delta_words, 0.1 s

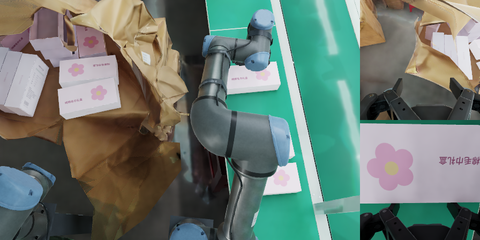R 221 1193 644, 0 100 0, -100 0 -8, 88. L -838 801 401, 2 87 49, 100 2 -7, 87. Camera 1228, -5 95 32, 100 6 0

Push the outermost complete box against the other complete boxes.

R right 1 up 3 near 17 tipaway 0 close 1 L right 0 open 1
